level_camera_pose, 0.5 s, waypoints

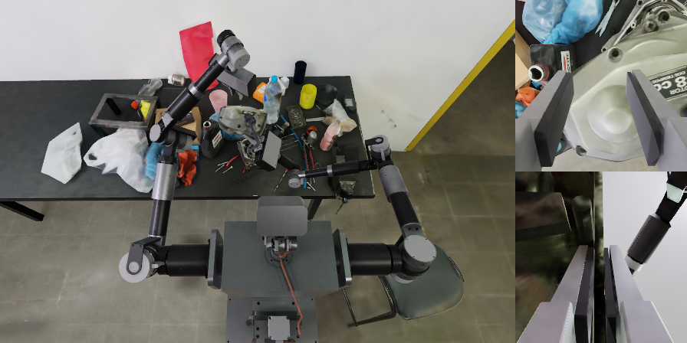R -60 898 625, -70 -69 16, -21 -1 -98, 4. L -92 785 727, 0 97 24, 84 12 -52, 27. Camera 1261, -2 89 46, 100 2 0
R485724406430431516479499402004 L477696432500597524584512448027

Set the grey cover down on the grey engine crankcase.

R485725406430430516479499402000 L490689411500600501566501425026
